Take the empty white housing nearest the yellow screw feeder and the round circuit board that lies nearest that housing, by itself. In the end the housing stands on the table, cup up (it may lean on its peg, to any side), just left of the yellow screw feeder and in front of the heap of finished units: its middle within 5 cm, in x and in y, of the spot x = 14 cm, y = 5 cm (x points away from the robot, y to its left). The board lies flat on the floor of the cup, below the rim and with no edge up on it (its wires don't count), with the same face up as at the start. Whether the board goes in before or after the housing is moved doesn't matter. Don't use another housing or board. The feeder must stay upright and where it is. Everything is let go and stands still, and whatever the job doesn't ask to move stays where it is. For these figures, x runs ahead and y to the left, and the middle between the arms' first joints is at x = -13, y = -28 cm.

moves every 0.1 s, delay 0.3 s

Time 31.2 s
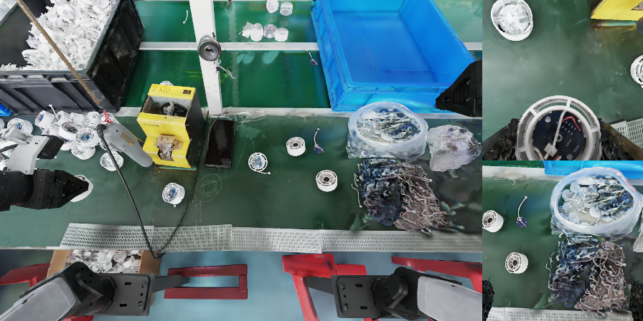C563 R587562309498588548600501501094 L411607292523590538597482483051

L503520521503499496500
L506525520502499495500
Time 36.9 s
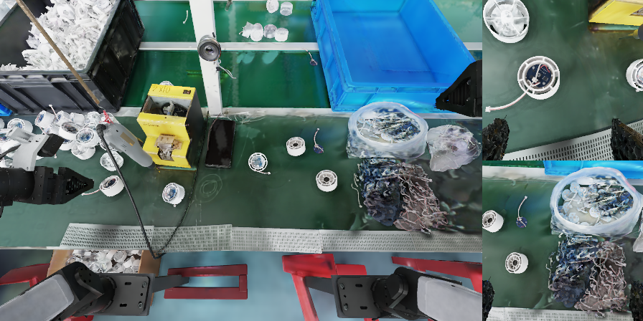C563 R587562309498588548600501501094 L410609294530588536595474484071

hold
hold
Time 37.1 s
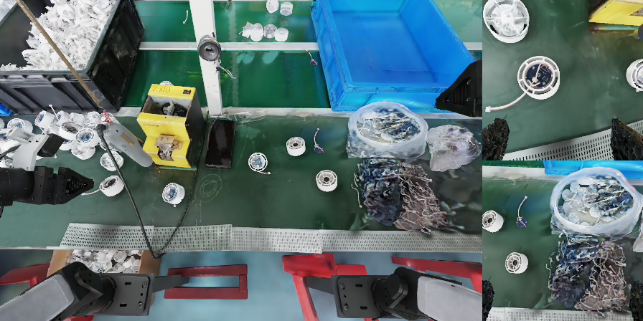C563 R587562309498588548600501501094 L410609294530588536595474484071

hold
hold
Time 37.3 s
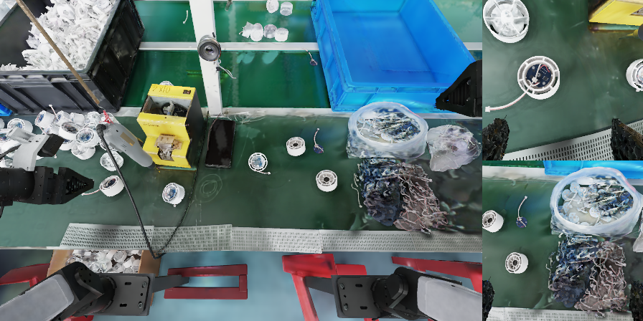C563 R587562309498588548600501501094 L410609294531588536595473484071

done
